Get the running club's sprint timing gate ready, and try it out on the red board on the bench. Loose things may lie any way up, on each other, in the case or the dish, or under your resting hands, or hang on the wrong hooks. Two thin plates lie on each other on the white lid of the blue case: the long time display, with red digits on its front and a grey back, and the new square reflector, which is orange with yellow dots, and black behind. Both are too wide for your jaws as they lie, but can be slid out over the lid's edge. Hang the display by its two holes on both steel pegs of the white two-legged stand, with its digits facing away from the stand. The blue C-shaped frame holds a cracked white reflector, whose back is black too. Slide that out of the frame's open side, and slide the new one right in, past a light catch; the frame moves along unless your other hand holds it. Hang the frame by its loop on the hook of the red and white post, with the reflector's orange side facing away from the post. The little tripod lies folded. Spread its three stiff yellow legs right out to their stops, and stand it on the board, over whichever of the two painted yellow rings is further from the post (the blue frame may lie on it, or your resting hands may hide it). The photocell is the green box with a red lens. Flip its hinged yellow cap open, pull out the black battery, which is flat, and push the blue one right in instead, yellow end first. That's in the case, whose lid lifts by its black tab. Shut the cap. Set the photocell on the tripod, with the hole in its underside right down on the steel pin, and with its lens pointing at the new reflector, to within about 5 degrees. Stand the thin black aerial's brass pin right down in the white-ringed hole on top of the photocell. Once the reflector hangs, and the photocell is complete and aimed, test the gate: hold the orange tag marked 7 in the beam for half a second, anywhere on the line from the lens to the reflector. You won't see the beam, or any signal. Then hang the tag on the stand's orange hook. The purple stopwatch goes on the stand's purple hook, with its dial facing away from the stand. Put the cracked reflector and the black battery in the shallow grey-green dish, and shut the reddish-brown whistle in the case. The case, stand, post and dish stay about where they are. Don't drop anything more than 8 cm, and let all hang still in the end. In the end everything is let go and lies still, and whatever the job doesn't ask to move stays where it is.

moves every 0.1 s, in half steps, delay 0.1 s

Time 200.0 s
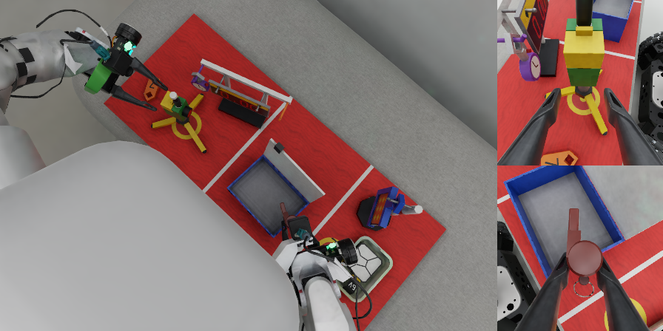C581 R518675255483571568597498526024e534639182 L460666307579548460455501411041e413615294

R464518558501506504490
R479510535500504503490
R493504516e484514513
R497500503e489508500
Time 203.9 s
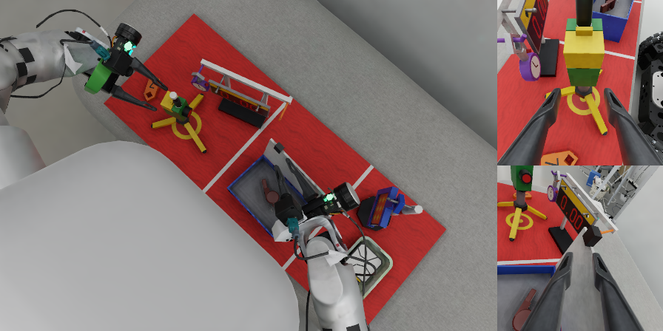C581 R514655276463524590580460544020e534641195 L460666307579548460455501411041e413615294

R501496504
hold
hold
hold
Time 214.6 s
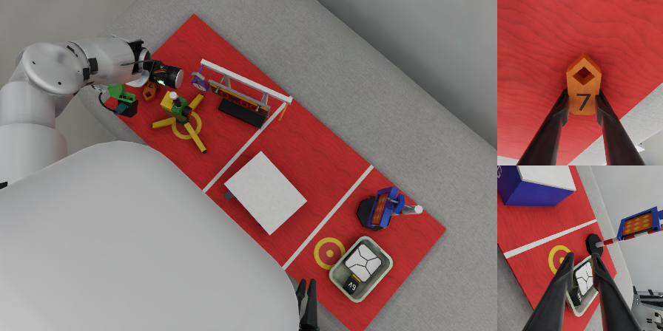C581 R526668227527538588565425512018e530624159 L448696324500600500404500528023e430623298

L503464497497498497490
L503464492494496491490
L510472473485490476490
L517480458475484463490
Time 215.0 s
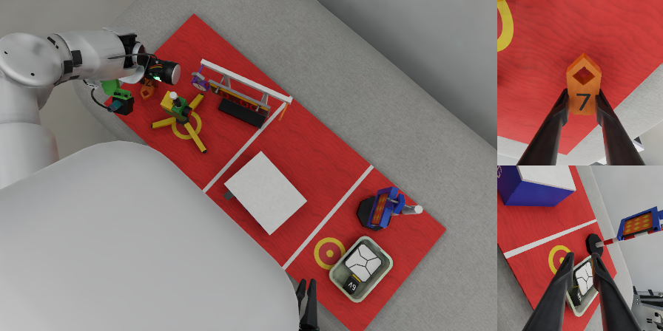C581 R526668227527538588565425512018e530624159 L449689321507600496404507526023e425618299

L519482445471478456490
L523480438471474450490
L524478431472472449490
L527476425473470450490
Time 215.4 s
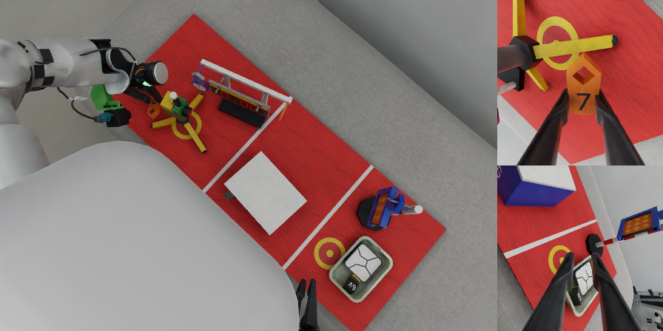C581 R526668227527538588565425512018e530624159 L454685309543588480410544504023e416616296

L532472421475468452490
L537470418475464452490
L544468417473462456490
L549468415471460459490
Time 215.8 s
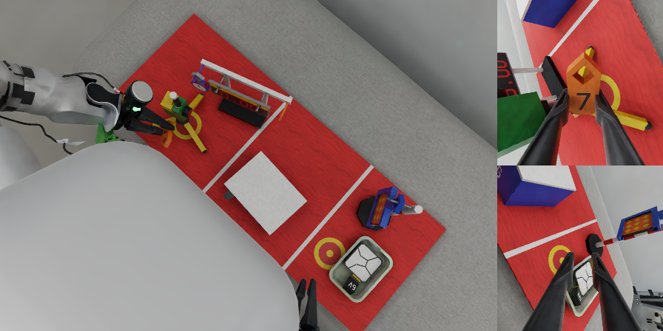C581 R526668227527538588565425512018e530624159 L463678292577561482436572472023e410615293

L561468425468458464490
L571468433465458470490
L579470458463458477490
L582474481462460484490e527558490
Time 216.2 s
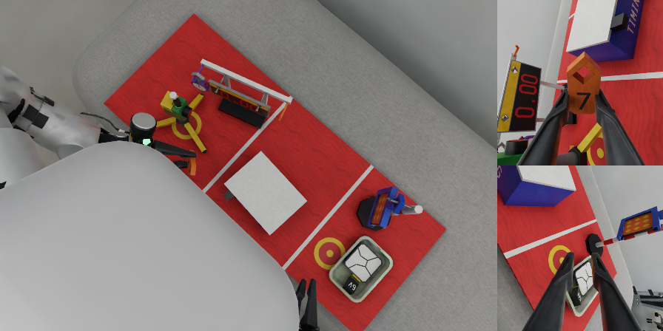C581 R526668227527538588565425512018e530624159 L477671278593538499470573439023e413622292

L586476508462462490490e531554489
L586482525456464496490
L576486534466470497490
L563488539473476498490
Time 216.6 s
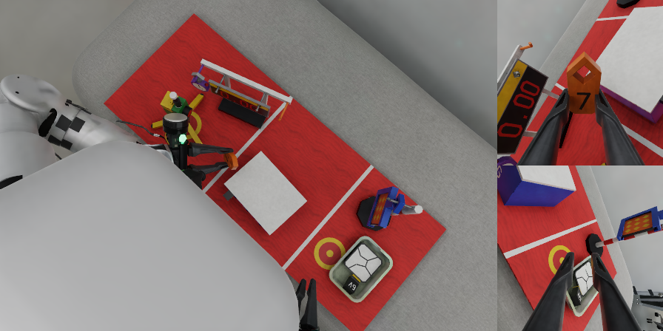C581 R526668227527538588565425512018e530624159 L494667280592535515494552415023e420632291

L542492529480486500490
L527494516490492499490e511516492
L513498507496496499490e503514492
hold
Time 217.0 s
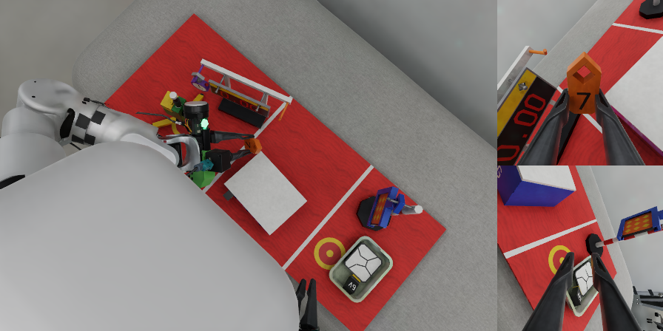C581 R526668227527538588565425512018e530624159 L502666286591537520503542409023e425635291

hold
hold
hold
hold
hold
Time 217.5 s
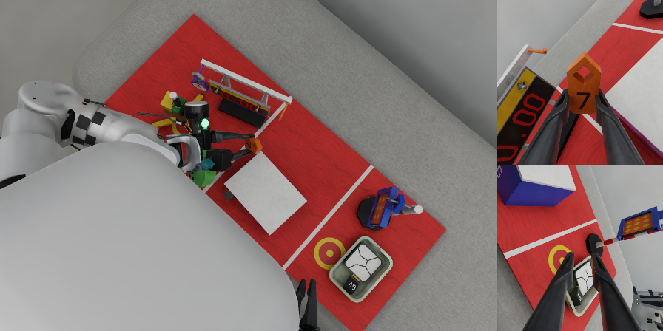C581 R526668227527538588565425512018e530624159 L502666286591537520503541409023e426636290

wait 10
L506500506496492493490
L511500509493484487490
L521502513487470476490
L527502519479458465490
L524504513476456462490e520564432
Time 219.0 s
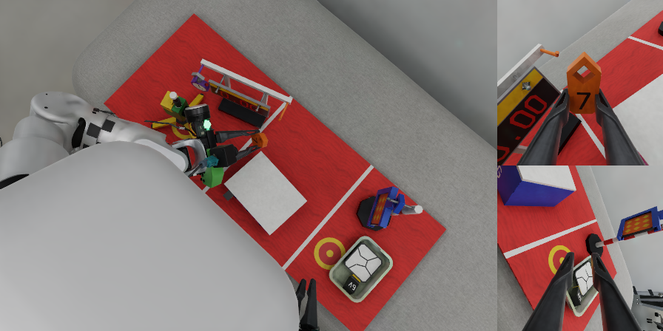C581 R526668227527538588565425512018e530624159 L506666288591525534525532409023e428641286

L521504510476456462490e523564418
L517508509473456462490
L517506509475454463490
L516506507478456466490
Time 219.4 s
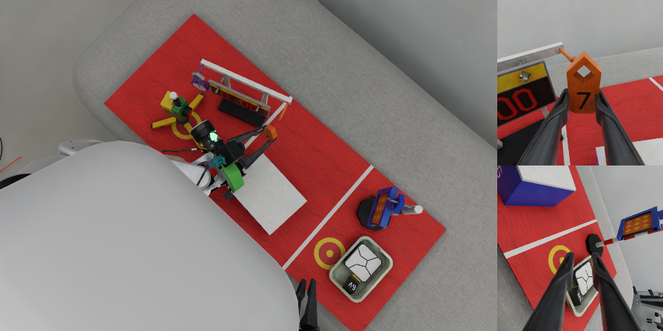C581 R526668227527538588565425512018e530624159 L511666291580508560560504420023e435652271

L514504506480458469490e554520413
L510502504485470479490e541512428
L506504500489482489490
L501502501497492494490
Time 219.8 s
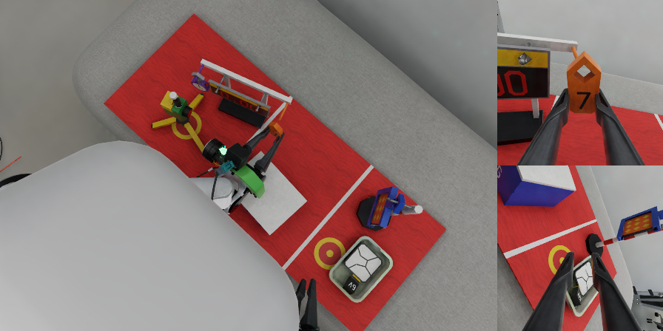C581 R526668227527538588565425512018e530624159 L513666292563502578577481439023e444656257

hold
hold
hold
hold
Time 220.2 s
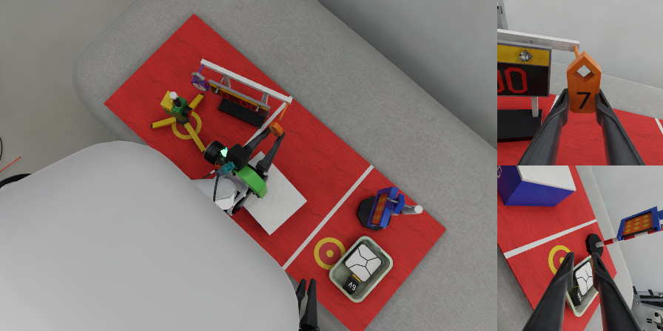C581 R526668227527538588565425512018e530624159 L514667293561502579578479441023e445656256

L504498504496500501490
L507498507493500504490
L507498510
L506500511e510500490
L506500511e511500489
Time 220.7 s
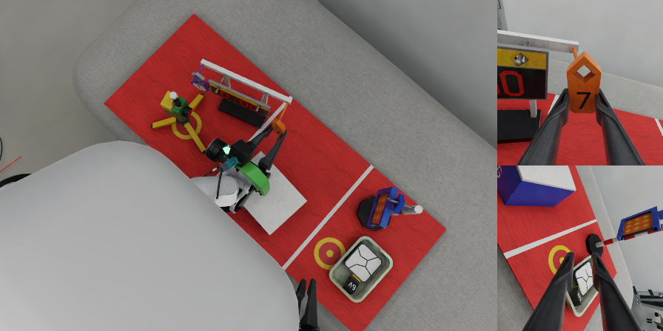C581 R526668227527538588565425512018e530624159 L515666294561505579578479441023e446656257

L506504511
L507502516
L508502517
L508502514
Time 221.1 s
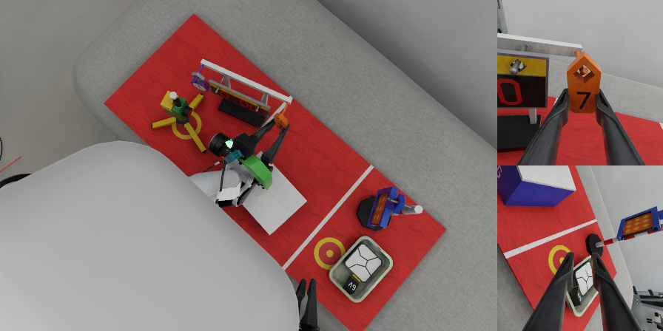C581 R526668227527538588565425512018e530624159 L516667297561506579578479441023e448655256

L508500514
L506502511
L504504507
L503502503
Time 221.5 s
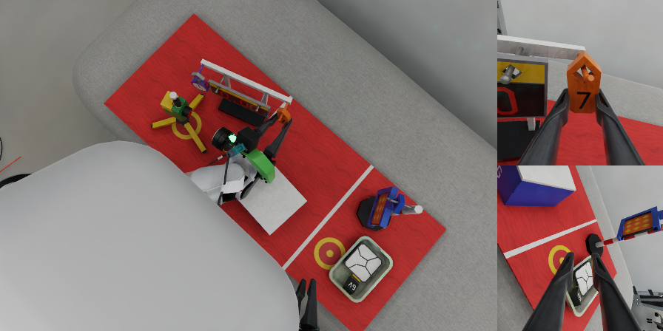C581 R526668227527538588565425512018e530624159 L517668299561506579578479441023e450655257

hold
hold
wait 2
L500500500500500500516
L500500500500500500516
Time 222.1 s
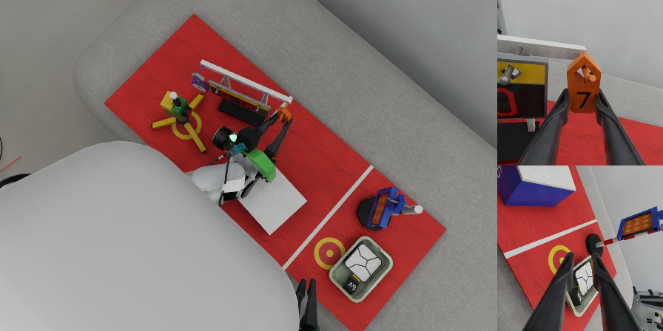C581 R526668227527538588565425512018e530624159 L517668300561505579578479441024e450655258

L500500500500500500512
hold
hold
hold
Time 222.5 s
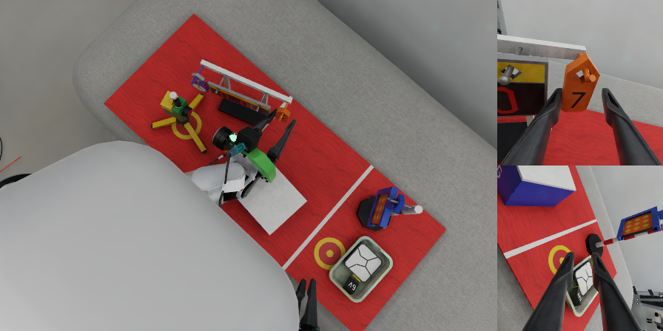C581 R526668227527538588565425512018e530624159 L517668300561505579578479441037e450655258

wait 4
L487500484
L475498469
L461494457
L451486453
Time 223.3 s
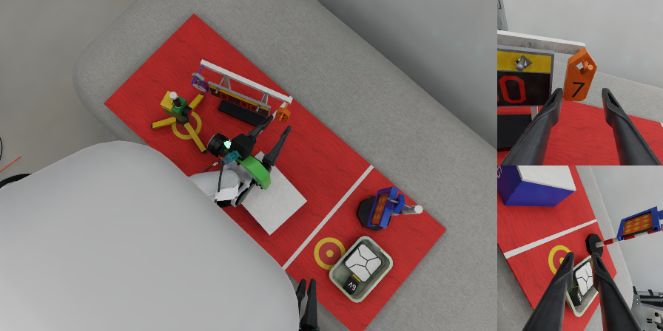C581 R526668227527538588565425512018e530624159 L514667295561505579578479441037e446656255

L441474454
L435462457e432496449
L452470469e454492445
L468486481
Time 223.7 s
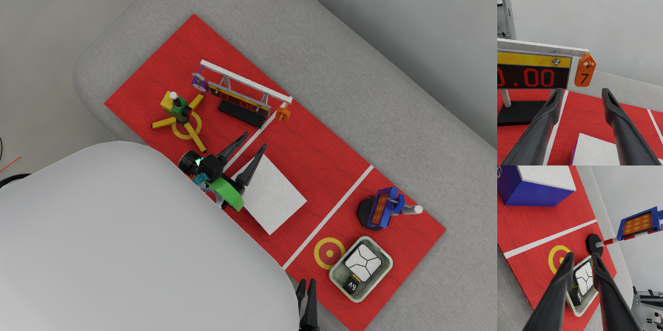C581 R526668227527538588565425512018e530624159 L502660286561504579578479441037e433656248

L484494493
L494500497
hold
hold
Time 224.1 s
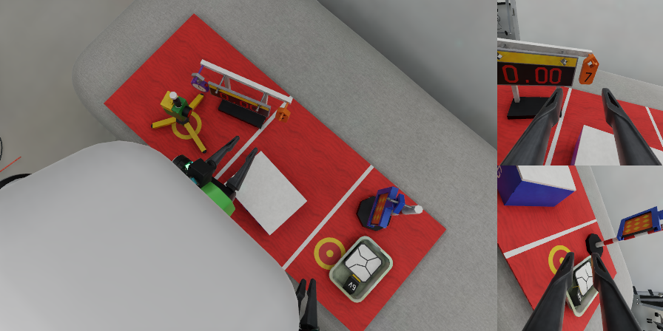C581 R526668227527538588565425512018e530624159 L500659285561505579578479441037e430655244

hold
hold
hold
hold
